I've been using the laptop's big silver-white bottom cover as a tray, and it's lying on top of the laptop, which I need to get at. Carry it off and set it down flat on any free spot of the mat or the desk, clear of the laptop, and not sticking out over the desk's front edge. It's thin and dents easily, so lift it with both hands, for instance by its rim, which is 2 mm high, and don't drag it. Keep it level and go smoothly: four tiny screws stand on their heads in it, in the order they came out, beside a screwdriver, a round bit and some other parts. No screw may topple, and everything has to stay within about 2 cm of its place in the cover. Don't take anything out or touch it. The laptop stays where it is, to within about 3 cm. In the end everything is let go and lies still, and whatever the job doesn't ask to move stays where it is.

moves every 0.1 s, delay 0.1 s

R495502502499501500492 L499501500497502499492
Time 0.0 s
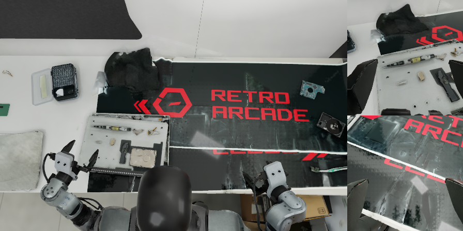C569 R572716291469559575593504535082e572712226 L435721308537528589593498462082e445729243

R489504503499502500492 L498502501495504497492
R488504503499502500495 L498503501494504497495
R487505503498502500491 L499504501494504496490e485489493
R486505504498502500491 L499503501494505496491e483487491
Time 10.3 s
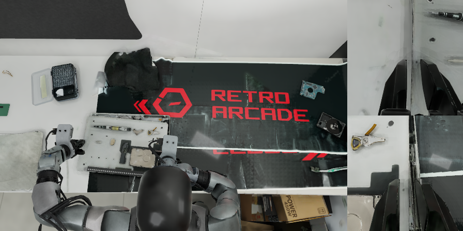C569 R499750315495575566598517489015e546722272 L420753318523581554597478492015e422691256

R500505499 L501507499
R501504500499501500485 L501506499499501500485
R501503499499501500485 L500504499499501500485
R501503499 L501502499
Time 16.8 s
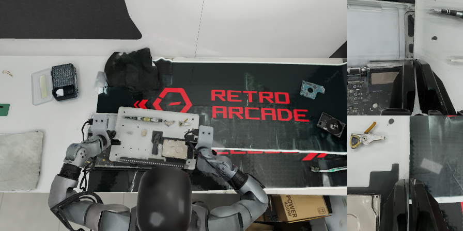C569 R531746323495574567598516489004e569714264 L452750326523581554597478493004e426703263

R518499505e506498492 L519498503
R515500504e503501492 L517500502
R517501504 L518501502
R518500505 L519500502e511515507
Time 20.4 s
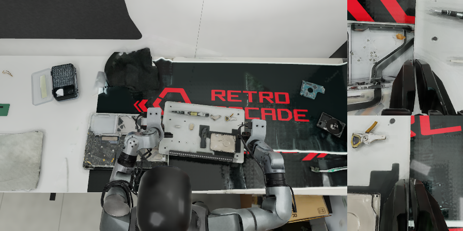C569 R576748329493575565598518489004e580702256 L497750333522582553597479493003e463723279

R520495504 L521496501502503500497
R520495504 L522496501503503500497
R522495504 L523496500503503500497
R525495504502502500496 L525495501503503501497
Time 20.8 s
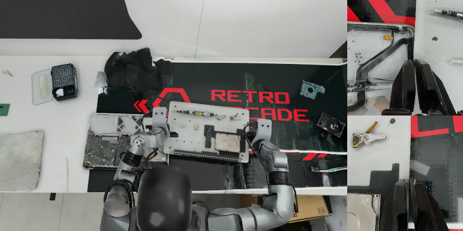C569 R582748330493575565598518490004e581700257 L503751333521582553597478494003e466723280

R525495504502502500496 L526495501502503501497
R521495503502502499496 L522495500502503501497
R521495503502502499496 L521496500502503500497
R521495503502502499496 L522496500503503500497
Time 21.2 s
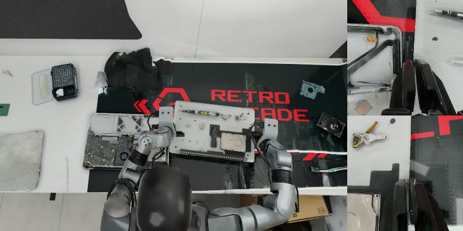C569 R586748330492575565598519490004e581699258 L507751334521582553598479494003e470722281

R518495503502502499496 L519496500503503500497
R517497503502503499496 L518497499503503500497
R518498503502503498496 L518498499503503501497
R516497503502503499496 L516498499503503501497
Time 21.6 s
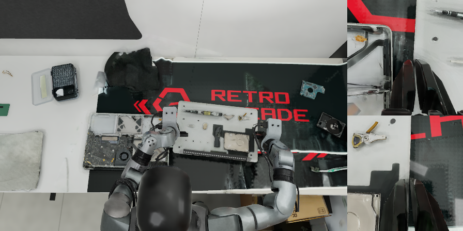C569 R590749330492575565598519489004e580699260 L511752334521582553598479494003e472722281

R514499502502502499496 L515499499503504501497
R513501502 L514500499503504501497
R513501502502502498496 L513501499503504501497
R512502502502502498496 L512501499503504500497
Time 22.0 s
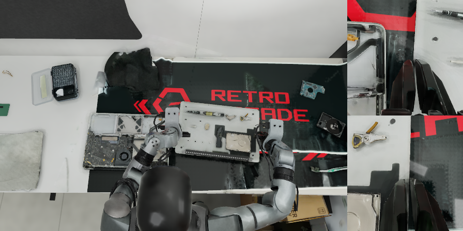C569 R591751330492575566597520489004e580699261 L513754334521582553598479494003e473722281

R511501502502502498496 L512501498503504500497
R511502501501502498496 L511502498503503500497
R511502501501502498496 L511501498503504500497
R510501501501503498496 L511500498502504501497
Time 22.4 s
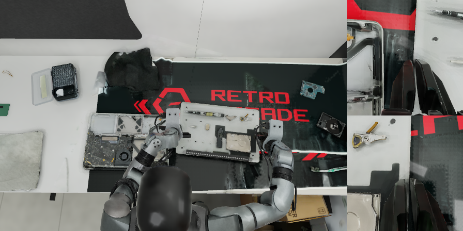C569 R592753331492575566598519490004e579700261 L513756334521582554598479494003e473722280

R510500500501503499496 L510500497502504501497
R510500500501503498496 L510500497502504501497
R510500501502502499496 L510499498503504500497
R510500501502502498496 L510500498503503500497
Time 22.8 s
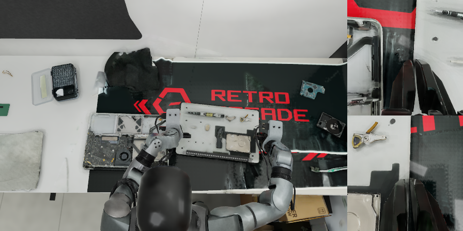C569 R592754331492575566598520489004e579701262 L513757334521582553598479494003e473722280

R509499501501502498496 L510499497503503500497
R509498501501502498496 L509498498502503500497
R509499500 L509499498502504501497
R509500500501502499496 L510499498502504501497
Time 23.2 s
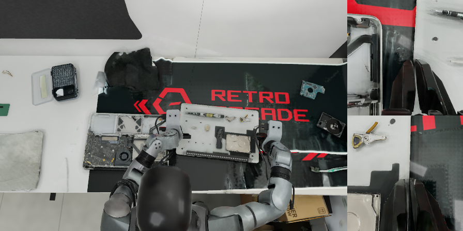C569 R592755331492575566598519490004e578702262 L513759334521582553597478494003e473723280

R509500500 L510499497502504501497
R509501499 L509500497502504501497
R509501499 L509502497502504501497
R509500499501503498496 L509501496502504500497
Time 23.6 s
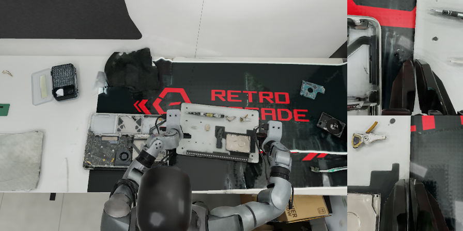C569 R592756331492574566598519490004e578702263 L514759335521581554598479494003e473723280

R508501498500502498496 L509502495501504501497
R507501498 L509503494501504501497
R507501498 L508503494501504501497
R507501498 L508503494500503501497
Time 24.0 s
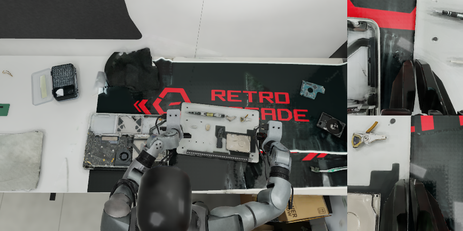C569 R593756331493574567598519490004e578702263 L514759335522581555597478494003e473723280

R507501497 L508503494500504501497
R507501497 L507503494500504501497
R507501497 L508503493500504501497
R507501497 L508503493500504502497
R507501497 L508503493500504502497
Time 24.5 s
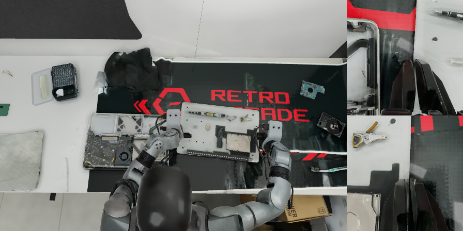C569 R593756331493574567598519490004e578702263 L514759336522580555597477494003e473723280

R505501498 L507503493500504502497
R504501498 L507503493500504502497
R503500498 L507503493500504502497
R503500499 L506502494500503501497
R502501499 L505502495
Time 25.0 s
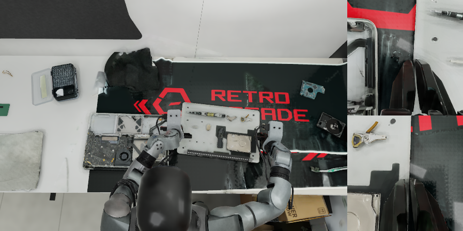C569 R593756331493574567598519490004e578702263 L515759335522580556597478493003e473723279

L504502496
L503502496
L503502496
R500500500500501500514 L503502496499502500514
R500500500500501500512 L503502497499502500513
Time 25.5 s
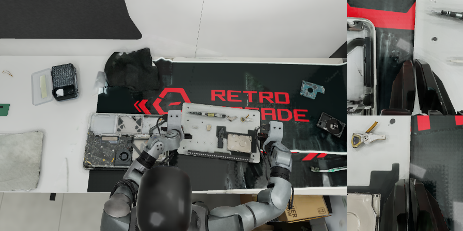C569 R594756331494574567598518489007e578702263 L515759335522580555597479492006e473723279

R499500500500500501509 L503501498499501500509
R496500500 L500501498
R496500500 L500501498
R496500500
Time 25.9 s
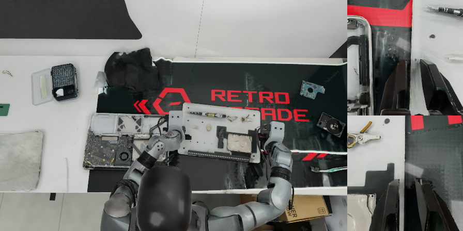C569 R595756331496574567598517487015e578702262 L516759334523580555597478491014e473723279

R498497500 L499498499
R499494500 L499495499
R501485501503500501500 L497485499501499500500
R502475503506500500500 L497476500504499499500
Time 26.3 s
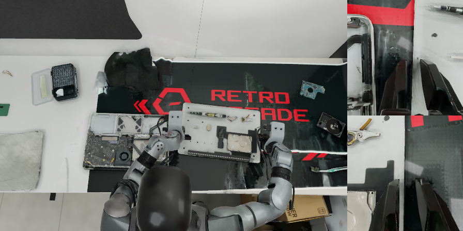C569 R595756329495576565598517487015e579701261 L514759333521582554598481491014e473723279

R503466506509501500500 L498467503508499497500
R501462508511500501500 L497463504509499497500
R499473508509500501500 L499473503507499497500
R497483508506500501500 L501484502504500498500
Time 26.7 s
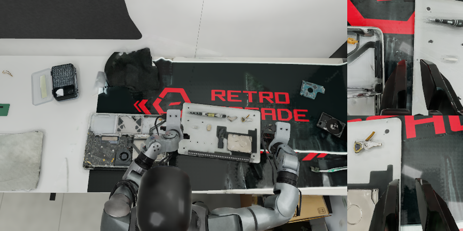C569 R597748328497572569598517487015e581698258 L513751334521578560598481491014e472723279

R497489508505500501500 L502492501
R499492506504500501500 L503493501
R499492506503500501500 L503493502
R499492506503499500500 L503494502
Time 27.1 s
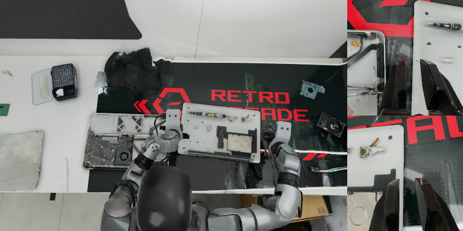C569 R597746329497570571598517487015e582698257 L513750334521577561598481491014e472723279

R500494504 L502494502
R501497502 L502495502
R501498502 L501497501
hold
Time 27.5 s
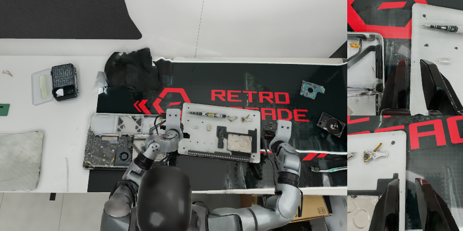C569 R597745331496569573598518488015e582698257 L513748334522576562598480491014e472723279

hold
hold
hold
hold
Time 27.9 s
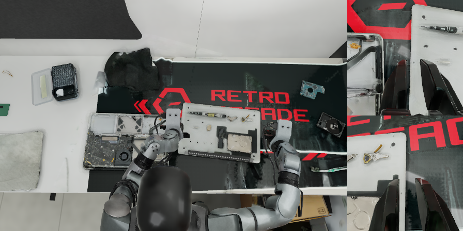C569 R597744331496568573598518488015e582698257 L513748334522576562597480491014e472723279

hold
hold
hold
hold
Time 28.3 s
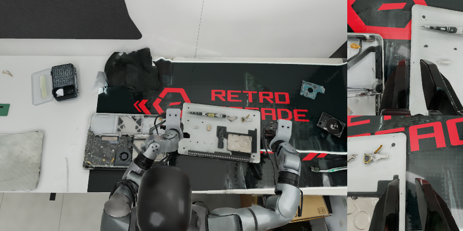C569 R597744331496568573598518488015e582698257 L513748335522576562597480491014e472723279

hold
hold
hold
hold
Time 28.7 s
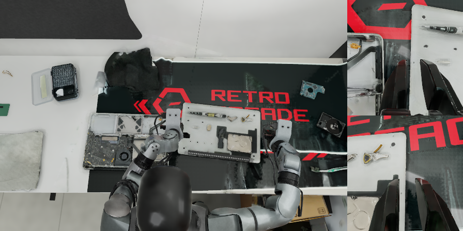C569 R597744331496569573598518488015e582698257 L513748335522576562597480491014e472723279

hold
hold
hold
hold
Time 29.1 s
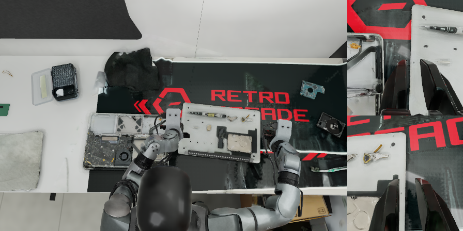C569 R597744331496569573598518488015e582698257 L513748335522576562597480491014e472723279

done
